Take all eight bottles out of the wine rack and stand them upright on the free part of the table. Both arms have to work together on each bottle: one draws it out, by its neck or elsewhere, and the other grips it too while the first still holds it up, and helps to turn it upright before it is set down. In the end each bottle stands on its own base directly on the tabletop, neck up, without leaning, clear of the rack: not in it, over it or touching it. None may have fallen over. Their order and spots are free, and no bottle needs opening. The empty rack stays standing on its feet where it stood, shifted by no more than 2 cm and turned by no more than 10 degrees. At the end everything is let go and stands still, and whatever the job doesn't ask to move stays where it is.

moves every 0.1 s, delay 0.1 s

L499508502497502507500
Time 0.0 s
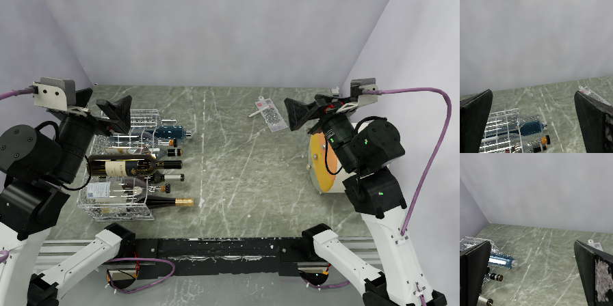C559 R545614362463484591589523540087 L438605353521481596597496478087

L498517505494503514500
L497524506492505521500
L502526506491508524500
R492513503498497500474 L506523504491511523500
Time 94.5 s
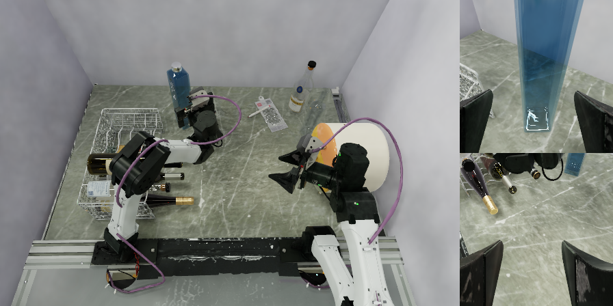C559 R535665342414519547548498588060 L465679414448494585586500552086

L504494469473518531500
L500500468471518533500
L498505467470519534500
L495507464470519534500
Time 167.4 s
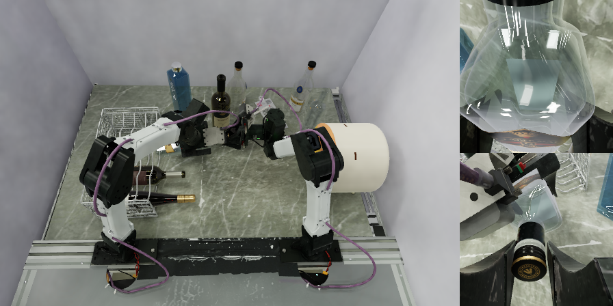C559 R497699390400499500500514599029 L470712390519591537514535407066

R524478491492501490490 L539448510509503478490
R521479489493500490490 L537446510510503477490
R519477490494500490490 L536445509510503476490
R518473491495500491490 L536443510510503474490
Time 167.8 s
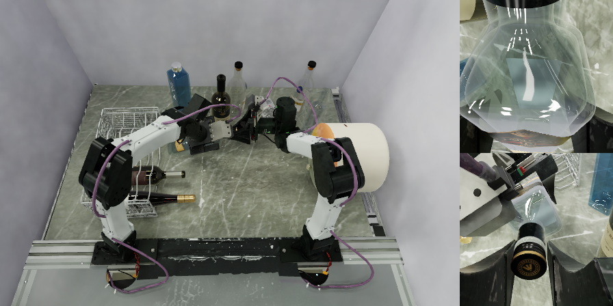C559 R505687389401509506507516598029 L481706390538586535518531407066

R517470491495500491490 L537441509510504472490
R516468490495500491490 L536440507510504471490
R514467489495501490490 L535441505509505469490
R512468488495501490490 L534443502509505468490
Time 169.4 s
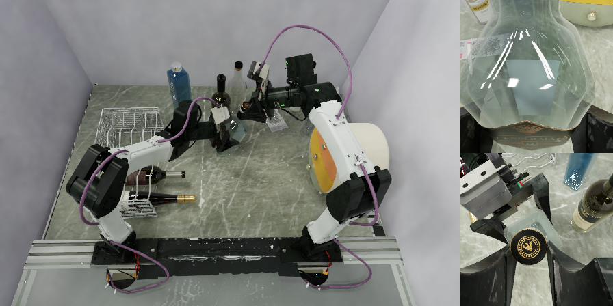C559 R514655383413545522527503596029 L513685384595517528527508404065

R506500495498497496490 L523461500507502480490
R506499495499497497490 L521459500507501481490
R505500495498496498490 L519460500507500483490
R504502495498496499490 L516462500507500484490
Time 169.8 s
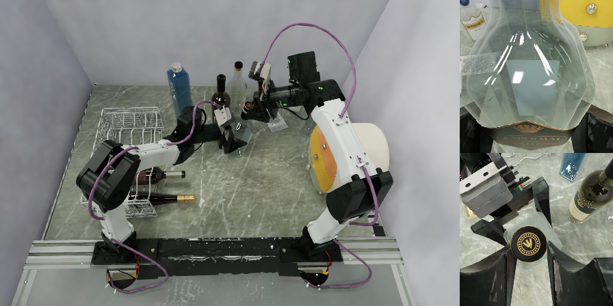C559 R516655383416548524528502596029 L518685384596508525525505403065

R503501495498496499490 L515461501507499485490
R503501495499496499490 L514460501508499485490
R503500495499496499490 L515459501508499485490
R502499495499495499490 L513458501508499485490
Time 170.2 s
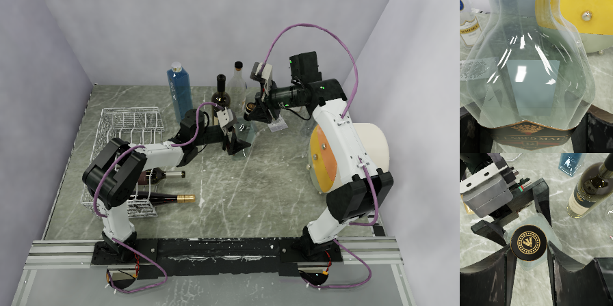C559 R518655382417550524529502596029 L521686383597505524524502403065

R500498495499495500490 L510458502508499486490
R499498496499495501490 L507458503508499487490
R497499497499495501490 L505459503508499489490
R497500497499495501490 L505460503508499489490
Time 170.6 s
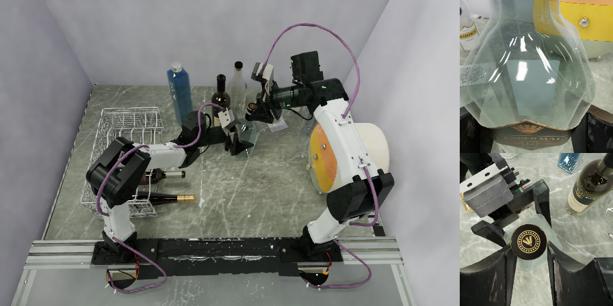C559 R519655382418551525529501596029 L523685383597502524524501403065

R497499497499495501490 L504460503509498490490
R497499496499495501490 L504460503508498490490
R497500497498495501490 L504460503508498490490
R497500497498495501490 L504460503508499490490
R497499497499495501490 L504460503508499490490
R497500497499495501490 L504460503508498490490
R497500497498495501490 L504460503508498490490
R497500497498495501490 L504460503508498490490
R497500497498495501490 L504460503508499490490
R500500500500500500490 L500500500500500500490
L500500500
hold
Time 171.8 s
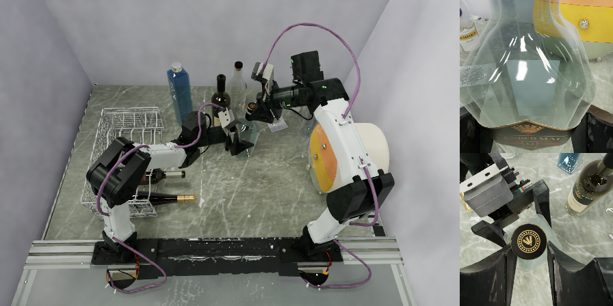C559 R519655382418551525529501596029 L523685383597501524524501403065

hold
R501500500500500500532 L500490502503500498490
R501500500500500500532 L501481502506499495490
R502500499500500500530 L501481502506499495490
R503506498497500499500 L501473504509499494490
R516511494494500498500 L502465505512500492490
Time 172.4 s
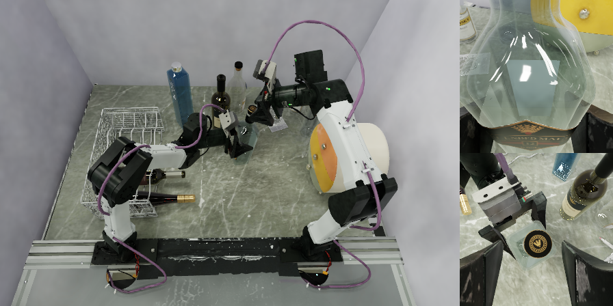C559 R519650382417548528529495595060 L522690382597506524524496403065

R529512489492500498500 L503461505513500491490
R539511482491500498500 L503461505514500491490
R529511479490498499500 L503460506514499491490
R522515470492499504500 L504458515514498491490
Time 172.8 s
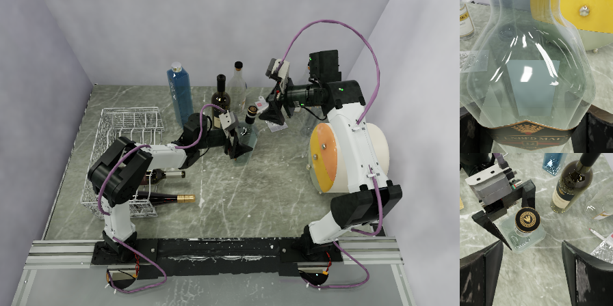C559 R530648381419547534534491594060 L522690382597507524524495403065

R520519464494501510500 L506455525514498491490
R517528461494504513500 L509451539515493491490
R513526466496505514500 L512444551516489490490
R501519482496502511500 L510440542517490489490
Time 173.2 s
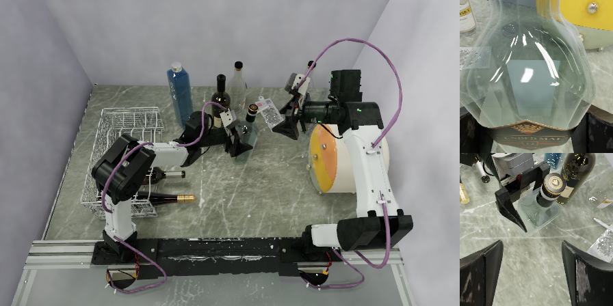C559 R538650369417539540540490591060 L523692388596509527528494404065

R497520492493500510500 L509438535517491489490
R495529491492502511500 L508439534517487488490
R496542482490505513500 L511439539517482488490
R493547472491506514500 L512438541517479487490
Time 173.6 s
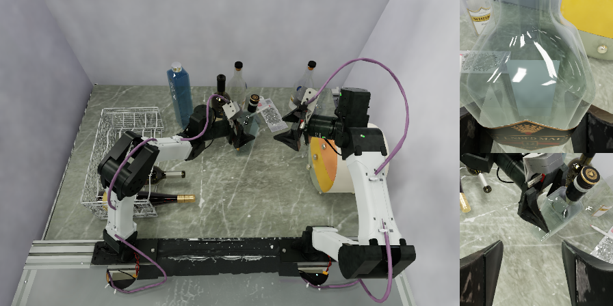C559 R537655364415530543542490590060 L524691396592508538538495408065

R489538470495506515500 L512437539517477487490
R489529483495504513500 L512435529517482487490
R492524497491503509500 L512433526518481487490
R495517507489502505500 L510432520518487487490
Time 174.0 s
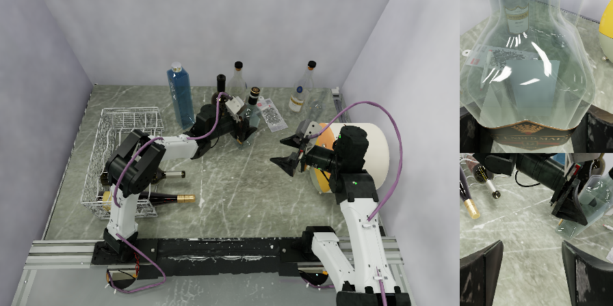C559 R535659352414516549547486587060 L525692404583510554555497416065

R497521512486502503500 L510430523518483486490
R498526510485501501500 L508430519518488486490
R499528508484501501500 L508429516518491486490
R499529508484501500500 L507428511518495486490
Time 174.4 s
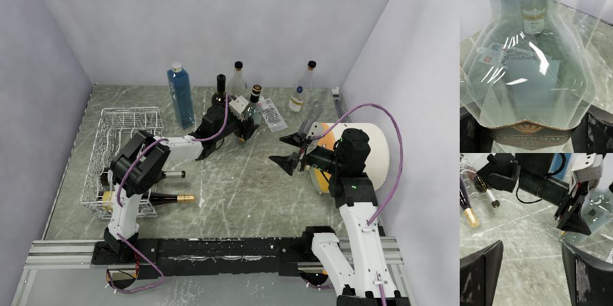C559 R535657353414513550548485587060 L526693408576510564564498423065

R499529507484501500500 L508427509518497486490
R499529507484501500500 L509426508518498486490
R499529507484501500500 L510426507518499486490
R499529507484501500500 L510426506519500486490
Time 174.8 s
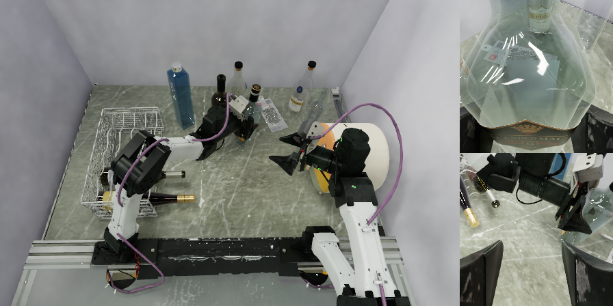C559 R535657353414513550548486587060 L525694409575511566566498425065

R499529507484501500500 L510426506519500486490
R499528506485501500500 L511426506519500486490
R499523504487501500500 L511426506519500486490
R500513500492501500500 L510426506519500486490
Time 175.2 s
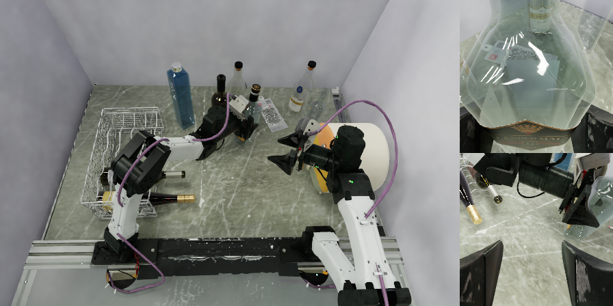C559 R534663356414518548548496588060 L525694409575511566566498425065

R500505499496501500500 L511426505519500486490
R500503498 L510426506519500486490
R500500500500500500500 L500500500500500500490
hold
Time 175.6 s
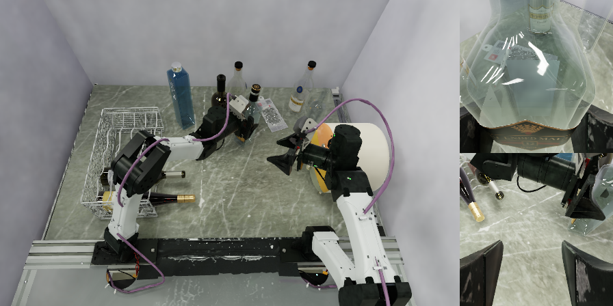C559 R534664356415520548549498587060 L525694409575511566566498425065

L501497500
L504483501505500497490
L506466504509500494490
L506467504509500494490
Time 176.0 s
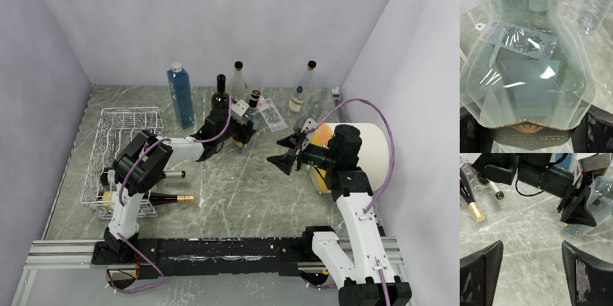C559 R534664356415520548549498587060 L524701407574520565567496425065

L506455505514497490490
L507442506519493486490
L509432510523488482490
L511422514526485479490
L512423512525489480490
L509428511522493482490
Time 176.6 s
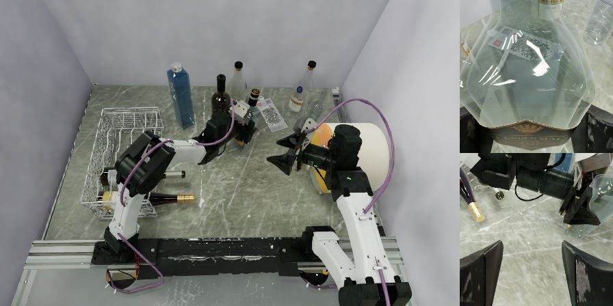C559 R534664356415520548549498587060 L525699409567512573574499432065

L508430516522492482490
L510429520523490481490
L510431519522491482490
L508429515521494483490
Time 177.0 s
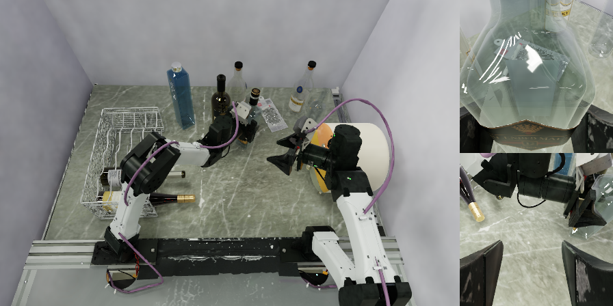C559 R534664356415520548549498587060 L526700412562507578578499438065

L508426508520497484490
L508422506520498484490
L509423506520499485490
L509424505520499485490
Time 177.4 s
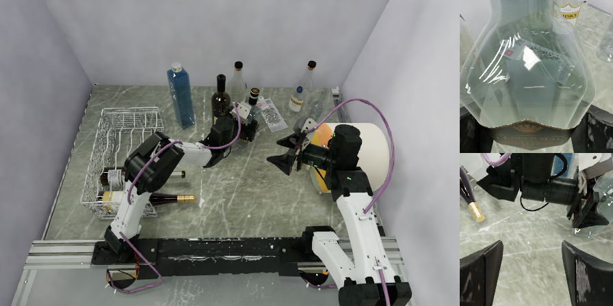C559 R534664356415520548549498587060 L526700413561507579579499439065

L509425505519499485490
L509425505519499485490
L509425505519499485490
L509425505519499485490
L509425505519499485490
L509425505519500485490
L509425505519500485490
L500500500500500500490
hold
L501498500
L503492499502501498490
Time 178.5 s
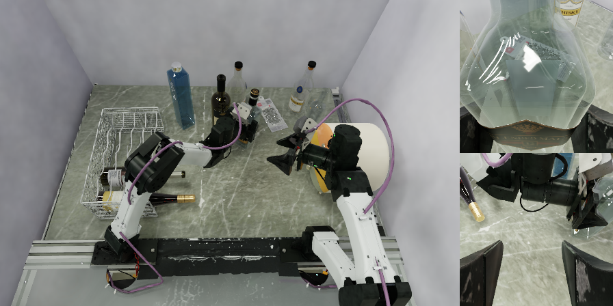C559 R534664356414520548549498587060 L526701412560508579580499440065

L503492499
L501492497505500497490
L499493494507500495490
L498496492508500495490
L498499491508501495490
L498505492506501498490
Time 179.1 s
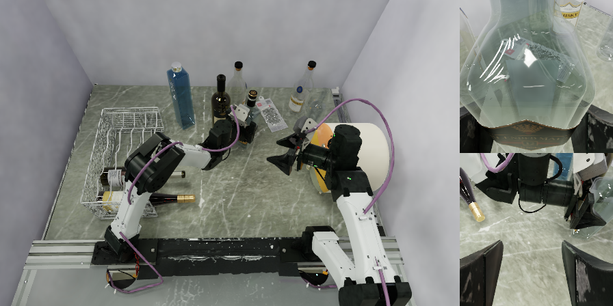C559 R534664356414520548548498587060 L524701411560503580580499440065

L498512493504500500490
L499512494
L500517495500500504490
L499521495498500505490
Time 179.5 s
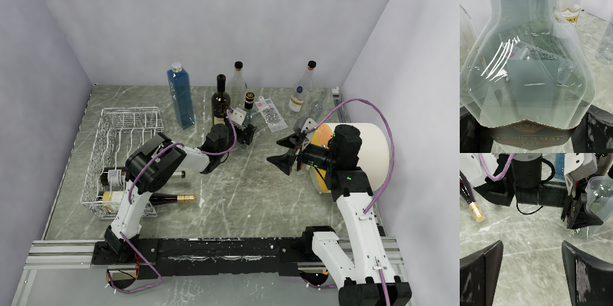C559 R534664356414520548548498587060 L523701410560499580580498440065

L499524495497500506490
L499526495497500507490
L499528495496500508490
L499531495495500509490
L498534494494500509490
L498537494493500510490
L498537494493500510490
L498537494493500510490
L498537494493500510490
L498537494493500510490
L498536494493500510490
L498535495493500509490
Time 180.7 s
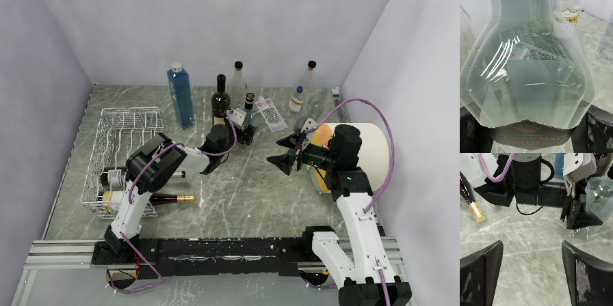C559 R534664356414520548548498587060 L524701410560499580580499440065

L497535495493500509490
L496535496492500508490
L496535496492500508490
L496535496492500508490
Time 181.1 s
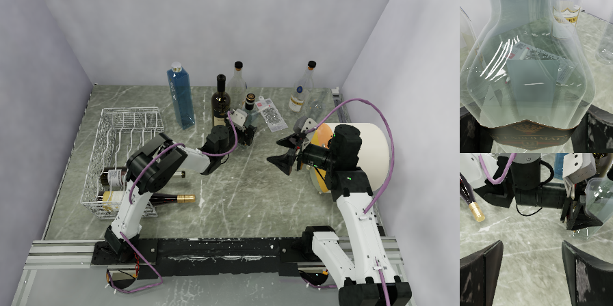C559 R534664356414520548548498587060 L524701410560498580580500440065

L496535496492500508490
L496535496492500508490
L496535496492500509490
L496535496492500509490
L496535496492500509490
L500500500500500500490
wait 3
L500501500500500500523
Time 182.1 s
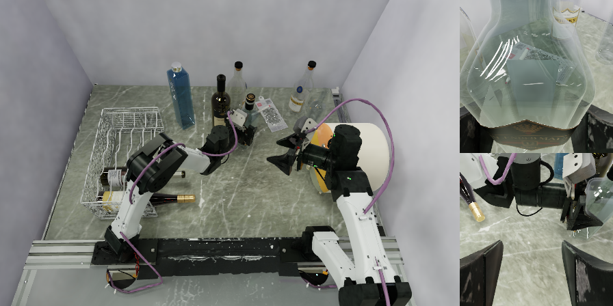C559 R534664356414520548548498587060 L524701410560498580580500440065

L500500500500500500523
L500499500500500500522
L500489500
L495473493505500496500
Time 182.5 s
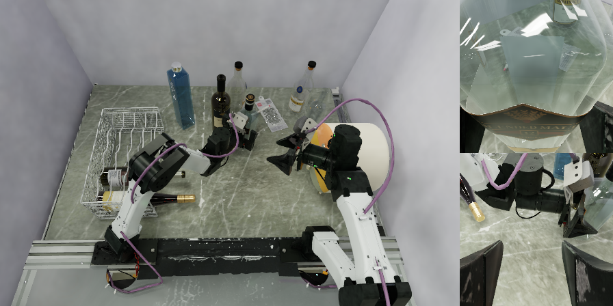C559 R534664356414520548548498587060 L523708409560505580580501440086

L489466485506500494500
L482457476507500494500
L480436473510500490500
L488423484513500487500
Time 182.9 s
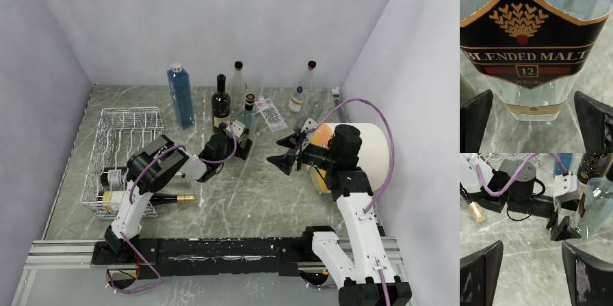C559 R534664356414520548548498587060 L518717402560515579579502439086

L497425495514499486500
L495431494513499487500
L487437486510500497500
L480430477508501505500
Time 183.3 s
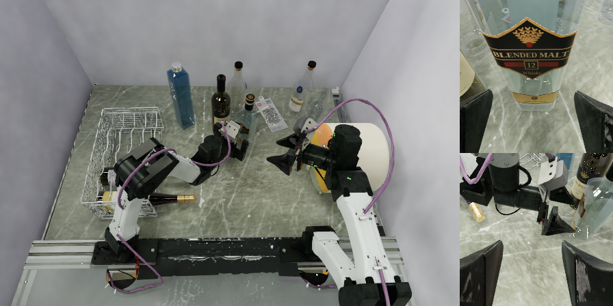C559 R534664356414520548548498587060 L513710397560514579579502439086

L486427485510501503500
L486430486509502507500
L482449484506502513500
R490511502500498501500 L476460480502501519500
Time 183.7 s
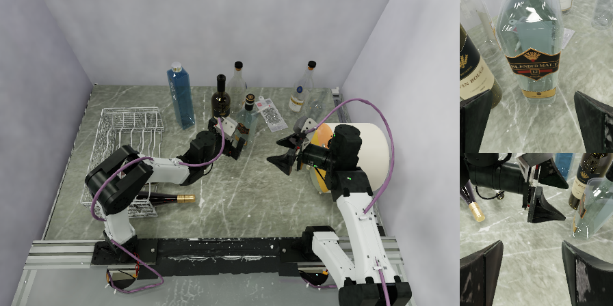C559 R534664356414520548548498587060 L509696391560517578577512438086

R480522504500496501500 L475453478503502519500
R479524506500496501500 L480454484504501513500
R477524510501497502500 L479453486505501513500
R477520515503498503500 L478451486505501514500
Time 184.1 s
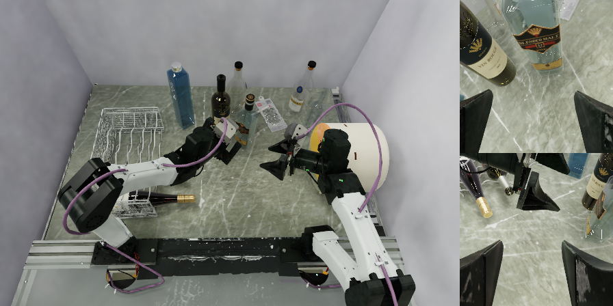C559 R529671354411520541542499591060 L502692385557531576573523436086

R479518514503498503500 L481451488505501511500
R477519514503498503500 L478443486506502510500
R477516515505498504500 L475443484506502511500
R479511512505499504500 L477450486506501510500
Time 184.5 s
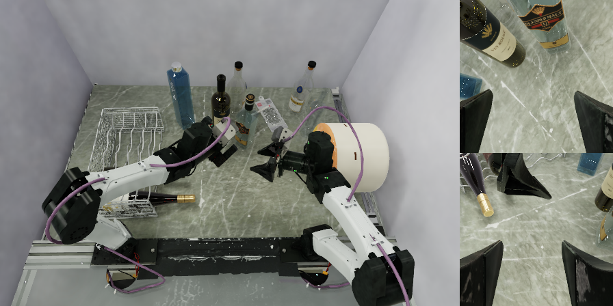C559 R521682357408520535536502593060 L494687379552544573565535433086

R478512512505498504500 L474449483506501511500
R478511513505498504500 L471451482506501512500
R479510512505498504500 L471453483505501511500
R478513511504498504500 L467452481506501512500
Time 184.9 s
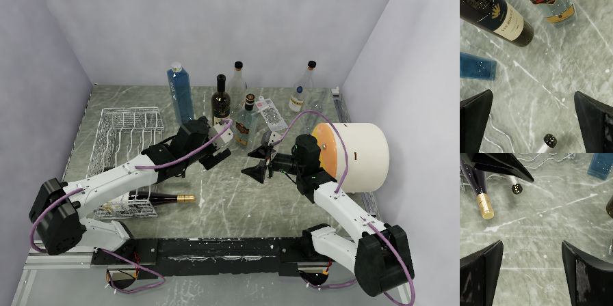C559 R514689358406519529530502595060 L486681372545554571557544431086

R477512511505498505500 L465453480506502512500
R478509510505498505500 L466457481505502512500
R477511510504497505500 L463459480505502512500
R476510510505497505500 L461461479505501513500
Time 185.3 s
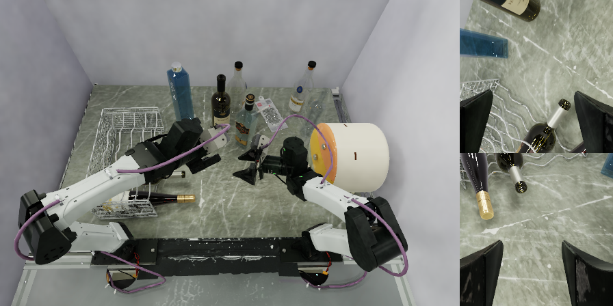C559 R508696360405518524525503597060 L477676366537562569547552428086

R477509510505497505500 L463464480505501512500
R474512508505495505500 L461465479505501513500
R473511509505495506500 L459466479505501513500
R474509508505495506500 L461469481505501512500
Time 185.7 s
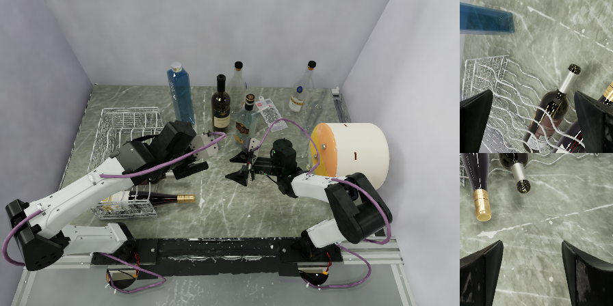C559 R501705361403517519519503598060 L466673359527570567535557426086

R470508509505493507500 L459471481505501513500
R466503510507491508500 L457473481505501514500
R467497511508491509500 L463475485505501512500
R464500509507490509500 L462476486505501513500
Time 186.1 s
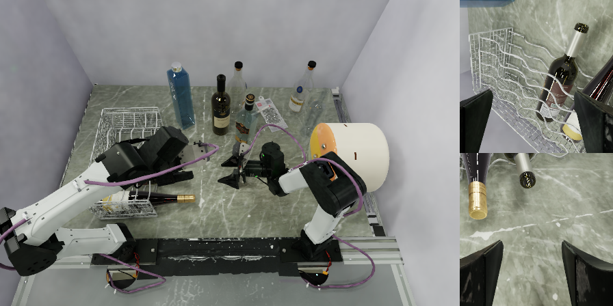C559 R495713362402516512513505599060 L456672353516574565524561424086

R464500507507489509500 L464478488505501512500
R465501506506489509500 L467479490506501511500
R468501504505491508500 L473480493506501509500
R473497503505493507500 L479481496506501507500
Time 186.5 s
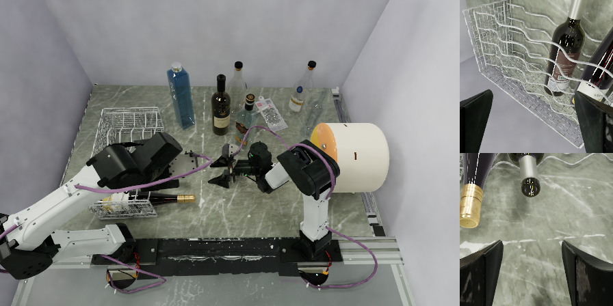C559 R486718363401511502503503600060 L446671348505578563512562423086

R475494503504495506500 L484483499506501505500
R478493503504496505500 L487483501506501503500
R481495503503498504500 L490484502506500501500
R484496503502498503500 L491484502507500500500
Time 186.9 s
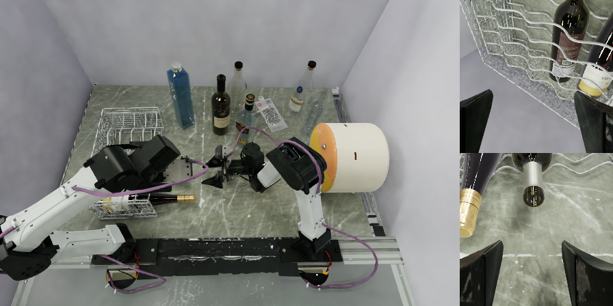C559 R479720364400508496496500600060 L441671347497578562504562422086

R485497503501499503500 L493484502507500499500
R486497504501499503500 L493485502507500499500
R486497503501499503500 L493486502506500499500
R487497503501499503500 L493486502506500499500
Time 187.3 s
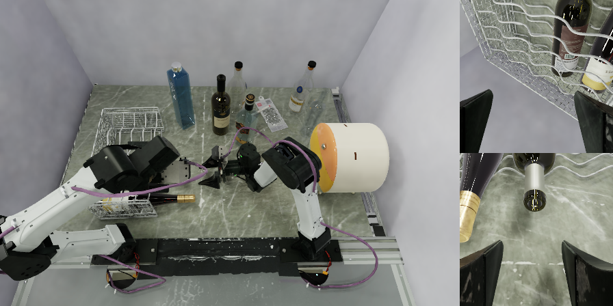C559 R476722363400508495495500600060 L440671347495578562501562422086

R489495503501500503500 L495486502506500498500
R492494504501500503500 L496486502506499497500
R493493504501501503500 L497487503507499496500
R494493504501501503500 L498486503507499495500
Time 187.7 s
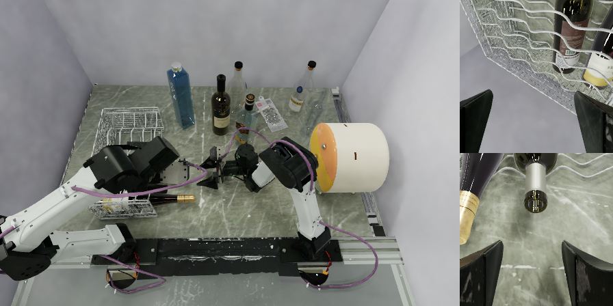C559 R475722363400507494494500600060 L439671346493578562499562421086

R494493504501501503500 L498486503507499495500
R494493504 L499487503506499495500
R494494504 L499487503506499495500
R494494504 L499487503507499495500
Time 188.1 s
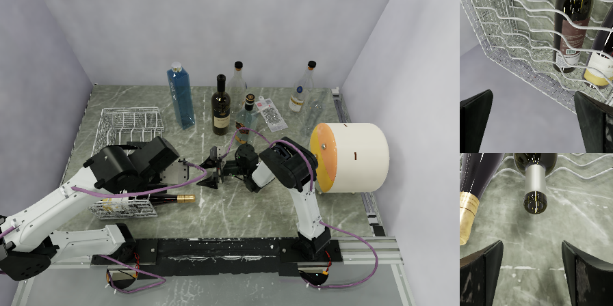C559 R475722363400507494494500600060 L439671346493578562499562422086

R494494504 L499487503507500495500
R494494504 L499487503507500495500
R494494504 L499487503506499495500
R495494504 L499487503506499495500
R497496503 L499487503506499495500
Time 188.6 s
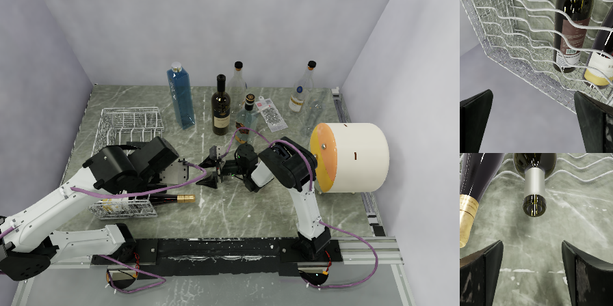C559 R474721364400505493493500600060 L439671346493578562499562422086

R499498502 L499487503506499495500
R499499502 L499487503506500495500
R499500502 L499487503506500495500
R499500502 L500487503506500495500
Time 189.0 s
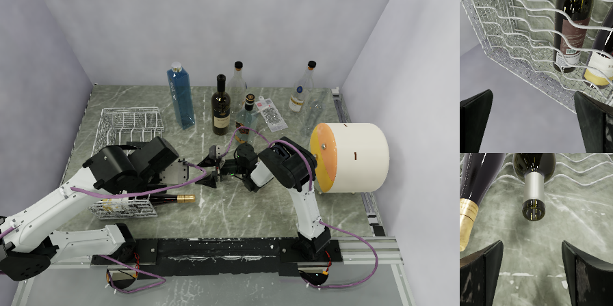C559 R474720364400505494494499600060 L439671346493578562499562422086

R500500502 L500488503506499495500
R500500502 L500488503506499495500
R500500502 L499487503506499495500
R500500502 L499487503506499495500
R500500502 L499487503506499495500
L499487503506499495500
L499487503506499495500
L500487503506499495500
L500488503506500495500
L501489503505500495500
L502491504505500496500
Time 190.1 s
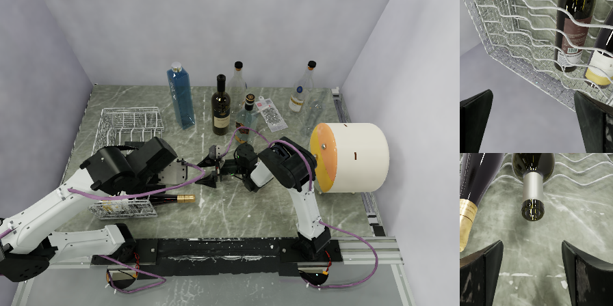C559 R474720364400505494494499600060 L438670346494577563500564423086

L503491504504500496500
L503492504504500496500
L503492504504500496500
R491503500 L504492504504500496500
R483507500 L504492504504500496500
R469506499 L503492504504500496500
R460504498 L503492504504500496500
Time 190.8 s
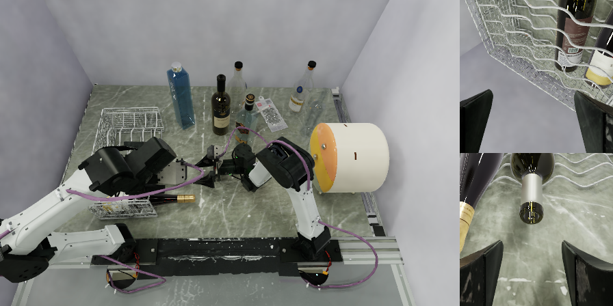C559 R470722364400505493493499600060 L438670346494577564500564423086

R466501499 L503492504504500496500
R469501500 L504492504504500496500
R473505502497502497500 L504492504504500496500
R478507503497502497500 L503492503504500496500
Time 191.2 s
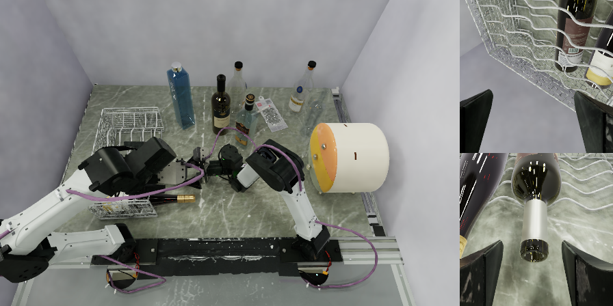C559 R458720363400502493492496600060 L438669346494577564500564423086

R482508501497501497500 L503493503503500496500
R492509500497501497460 L502493503503499497500
R496508501497502497460 L503493503503499497500
R500506501497501497460 L503493503503500497500
